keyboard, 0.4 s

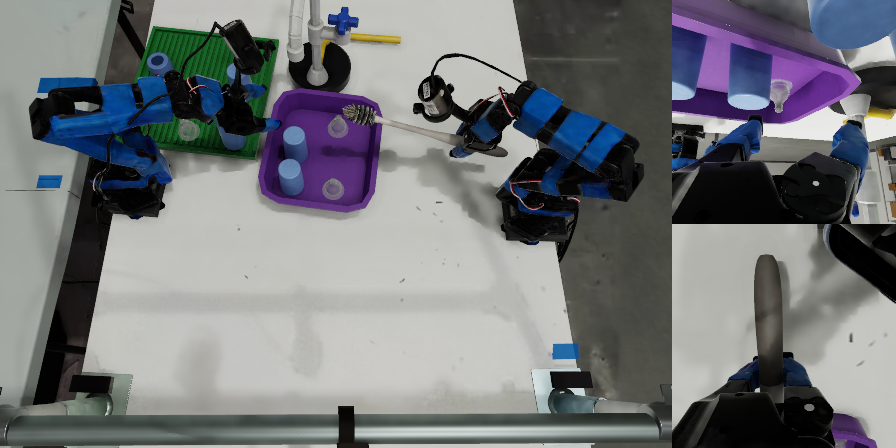R 214 600 340, -18 97 16, -15 13 -98, 11. L -95 570 388, 69 68 25, -33 -1 94, 52. Camera 672, 2 94 33, 100 -2 0

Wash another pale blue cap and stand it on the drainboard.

R> x11 L> d15 f8 s23 i1 e7 l4
